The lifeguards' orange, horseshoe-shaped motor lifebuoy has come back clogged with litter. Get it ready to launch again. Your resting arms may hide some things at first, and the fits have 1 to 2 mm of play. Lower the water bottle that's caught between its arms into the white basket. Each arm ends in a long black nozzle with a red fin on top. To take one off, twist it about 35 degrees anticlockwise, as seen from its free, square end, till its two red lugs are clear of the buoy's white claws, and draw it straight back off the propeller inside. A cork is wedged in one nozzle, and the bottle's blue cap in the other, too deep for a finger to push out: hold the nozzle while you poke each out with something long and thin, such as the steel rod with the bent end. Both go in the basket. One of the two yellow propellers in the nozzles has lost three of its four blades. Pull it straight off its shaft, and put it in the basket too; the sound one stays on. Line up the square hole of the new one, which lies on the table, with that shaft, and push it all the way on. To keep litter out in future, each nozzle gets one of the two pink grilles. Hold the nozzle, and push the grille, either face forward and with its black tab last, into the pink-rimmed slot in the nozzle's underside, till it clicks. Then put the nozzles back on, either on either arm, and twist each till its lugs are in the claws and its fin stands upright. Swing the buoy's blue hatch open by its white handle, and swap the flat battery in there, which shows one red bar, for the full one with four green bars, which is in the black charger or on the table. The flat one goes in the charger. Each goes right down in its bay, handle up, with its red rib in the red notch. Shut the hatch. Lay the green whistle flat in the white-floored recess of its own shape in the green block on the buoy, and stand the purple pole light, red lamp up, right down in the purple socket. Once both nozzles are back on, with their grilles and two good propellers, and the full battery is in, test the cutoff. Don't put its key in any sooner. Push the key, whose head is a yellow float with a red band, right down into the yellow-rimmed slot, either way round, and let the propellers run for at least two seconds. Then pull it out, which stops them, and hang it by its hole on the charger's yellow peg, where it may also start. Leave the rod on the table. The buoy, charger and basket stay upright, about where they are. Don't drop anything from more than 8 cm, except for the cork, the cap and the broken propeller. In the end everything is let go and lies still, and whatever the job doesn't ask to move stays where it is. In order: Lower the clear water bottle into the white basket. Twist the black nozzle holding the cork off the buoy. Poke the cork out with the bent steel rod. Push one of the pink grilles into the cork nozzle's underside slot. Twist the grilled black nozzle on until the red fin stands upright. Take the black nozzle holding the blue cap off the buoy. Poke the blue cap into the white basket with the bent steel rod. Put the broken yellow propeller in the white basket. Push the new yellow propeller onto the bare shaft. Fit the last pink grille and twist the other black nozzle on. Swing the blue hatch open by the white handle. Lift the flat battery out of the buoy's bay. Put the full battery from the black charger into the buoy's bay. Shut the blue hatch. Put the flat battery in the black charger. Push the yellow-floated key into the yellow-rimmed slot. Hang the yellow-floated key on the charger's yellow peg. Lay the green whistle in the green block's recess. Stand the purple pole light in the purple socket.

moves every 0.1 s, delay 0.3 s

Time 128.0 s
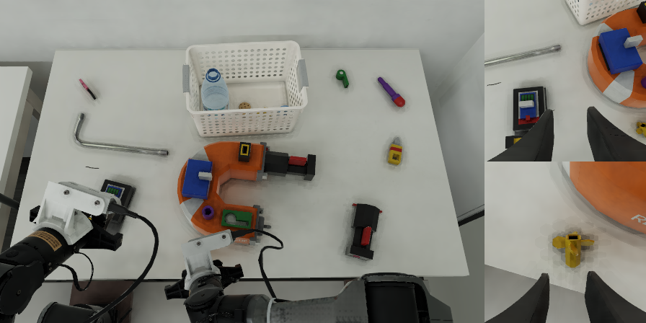C568 R482704274486591539596503528026 L443660294522574564595499468025

R501508506
R501515508
R499520512
R497519512
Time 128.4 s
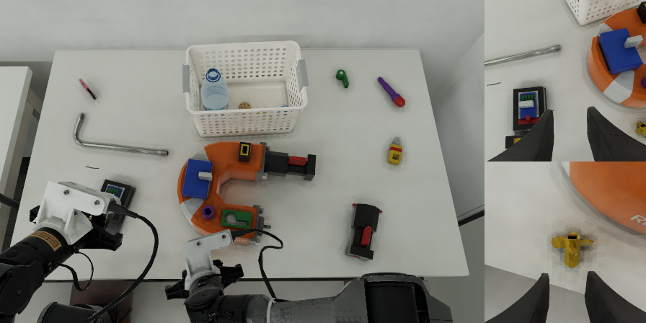C568 R483705275487591540596502529026 L443660294522574564595499468025

R496517510
R496511507
R497508505
R498504504
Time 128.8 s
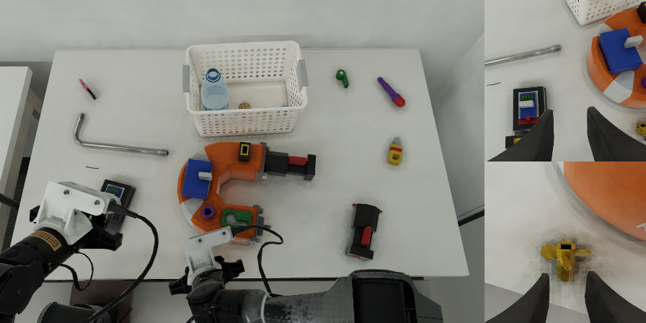C568 R483711278487591540595500530026 L443660294522574564595499468025

R498502503
R499500502
R499500502
R499500502
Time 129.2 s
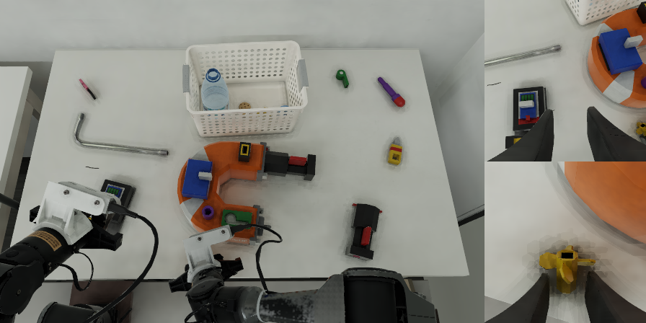C568 R483713279487591540595501530026 L443660294522574564595499468025

R499500502
hold
hold
hold
hold
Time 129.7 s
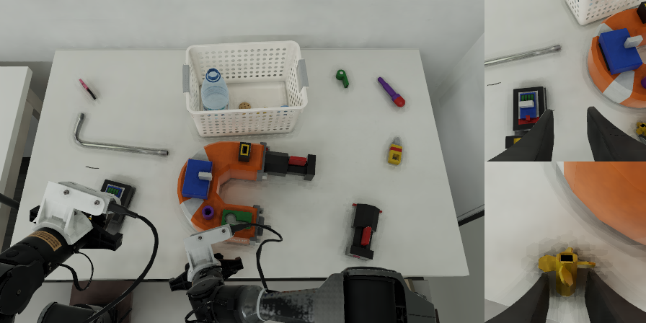C568 R483713279486591540596502529026 L443660294522574564595499468025

R499499500500499500479
R499499500500499500479
R499499500501499500492
R500499500501499500493
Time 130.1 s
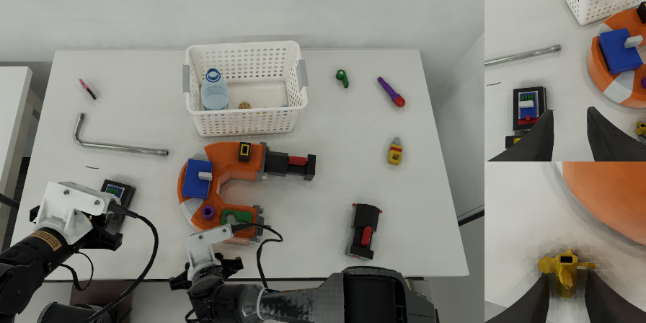C568 R482713279486591539596502528013 L443660294522574564595499468025

R500499499500500500493
R500499499500500500493
hold
hold
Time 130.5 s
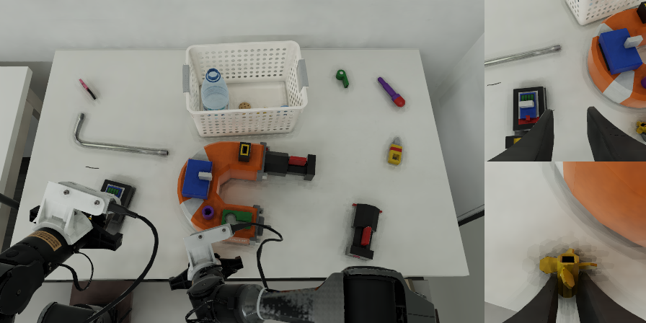C568 R482713279486591540596502529013 L443660294522574564595499468025

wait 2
R500493499
R500486499
R503472500500498500490
R504461501501496500490
R508454502501490501490
R511453504502486501490
R517456507503484500490
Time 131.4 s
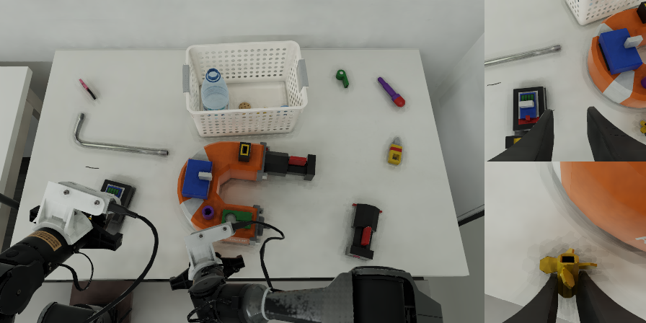C568 R483707279485591540595502531013 L443660294522574564595499468025

R524460508503483498490
R528466509504482497490
R529469509504482497490
R530476510505482495490
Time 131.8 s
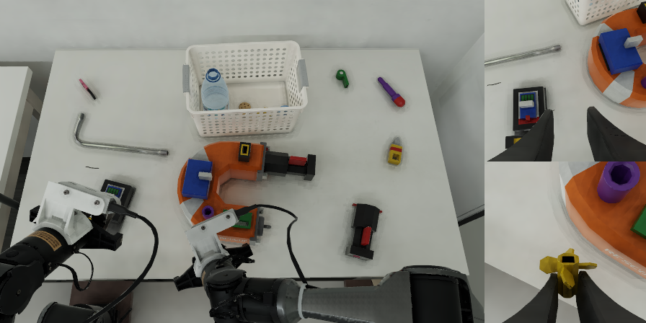C568 R488691281477589539588502547013 L443660294522574564595499468025

R529480510505482495490
R531487511504482493490
R531491511504482492490
R533499511504481489490
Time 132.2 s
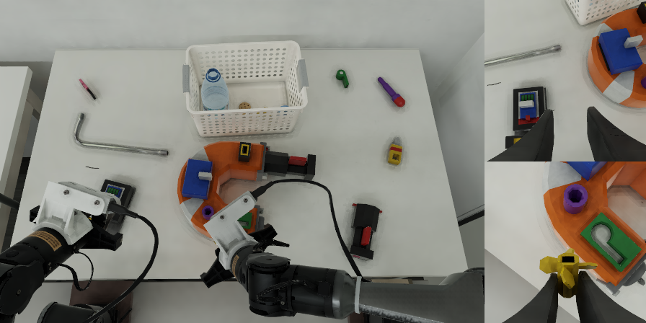C568 R499680284473588538577496564013 L443660294522574564595499468025

R535505512503481488490
R539517513500479483490
R542527514498478479490
R540541513492476475490
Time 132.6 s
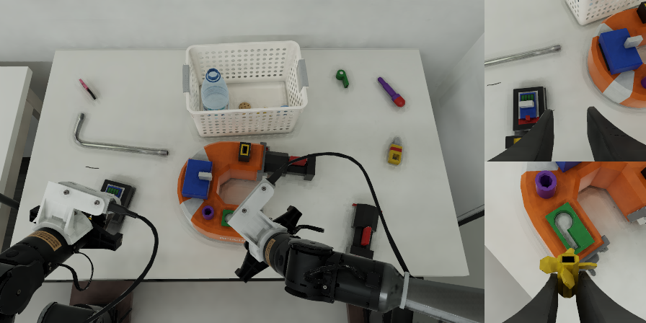C568 R511677288475589537561485578013 L443660294522574564595499468025

R538551512488476472490
R529556509483479474490
R522558505480481476490
R510549502482486482490
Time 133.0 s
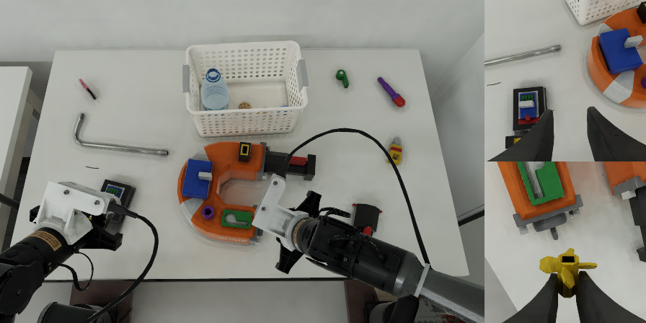C568 R526685293491595528534476591013 L443660294522574564595499468025

R502540501484490486490
R494524500489496492490
R490514500493499497490
R492508498495501499490
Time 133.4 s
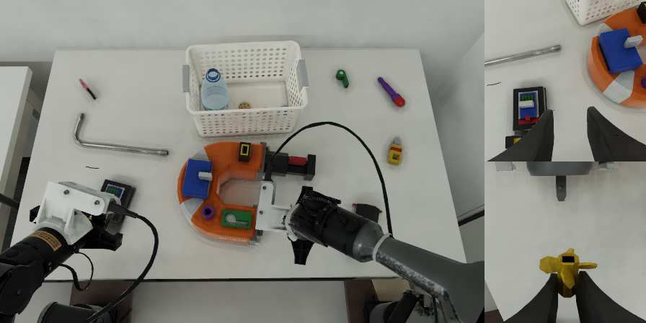C568 R532700295510599512511487599013 L443660294522574564595499468025

R495507497496501499490
R497507496496502498490
R498508495496502498490
R498508495496502499490
